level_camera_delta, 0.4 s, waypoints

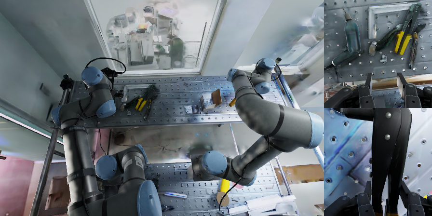R 569 966 602, 0 100 0, 71 0 -70, 45. L -266 781 472, 1 96 28, 100 0 -5, 42. Camera 1531, 0 89 46, 100 0 0

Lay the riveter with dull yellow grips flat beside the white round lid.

R537558456500549500460 L500500500500500500500
